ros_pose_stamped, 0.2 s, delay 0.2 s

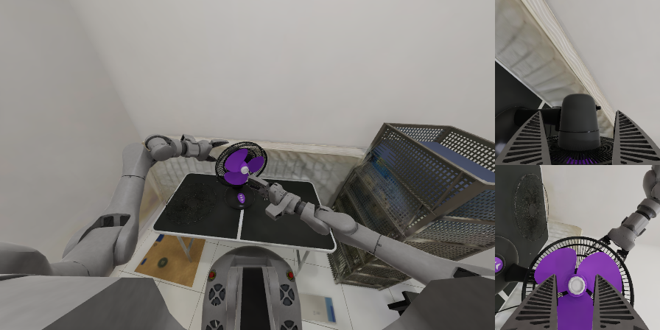R 387 3 307, 65 75 -8, -7 16 98, 65. L 563 173 378, 70 -51 -50, 18 -55 81, 119. Base. Camera -108 24 811, 78 0 -62, 0 -100 0
right_pose: {position: {x: 0.3870, y: 0.0032, z: 0.3066}, orientation: {x: 0.202, y: 0.707, z: 0.614, w: 0.287}}
right_gripper: {position: 0.0645}
left_pose: {position: {x: 0.5629, y: 0.1734, z: 0.3779}, orientation: {x: 0.829, y: 0.254, z: 0.299, w: 0.399}}
left_gripper: {position: 0.1193}
base: {forward: 0.0000, left: 0.0000, turn_left: 0.000}

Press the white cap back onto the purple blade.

right_pose: {position: {x: 0.3822, y: 0.0014, z: 0.3059}, orientation: {x: 0.202, y: 0.707, z: 0.614, w: 0.287}}
right_gripper: {position: 0.0650}
left_pose: {position: {x: 0.5621, y: 0.1725, z: 0.3781}, orientation: {x: 0.829, y: 0.254, z: 0.299, w: 0.399}}
left_gripper: {position: 0.1200}
base: {forward: -0.0002, left: 0.0003, turn_left: -0.001}
